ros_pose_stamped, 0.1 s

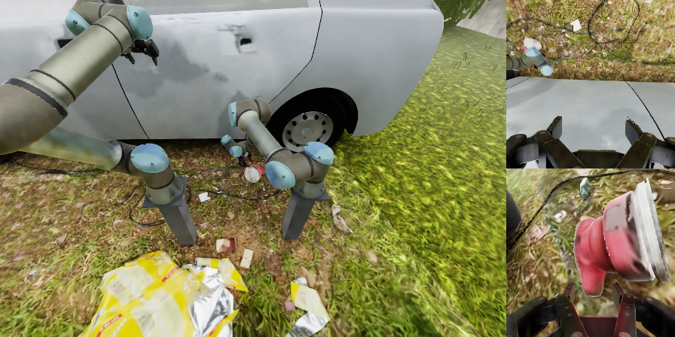R 566 -91 65, 1 -55 -83, -77 53 -36, 56. L 377 376 900, 45 0 -89, 0 100 0, 88. Camera -562 -7 1248, 67 -7 -74, -7 -100 3
right_pose: {position: {x: 0.5655, y: -0.0912, z: 0.0653}, orientation: {x: 0.409, y: -0.866, z: 0.264, w: 0.116}}
right_gripper: {position: 0.0559}
left_pose: {position: {x: 0.3773, y: 0.3759, z: 0.8998}, orientation: {x: 0.000, y: 0.973, z: 0.002, w: 0.232}}
left_gripper: {position: 0.0876}

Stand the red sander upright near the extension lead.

right_pose: {position: {x: 0.5656, y: -0.0924, z: 0.0623}, orientation: {x: 0.409, y: -0.866, z: 0.264, w: 0.116}}
right_gripper: {position: 0.0558}
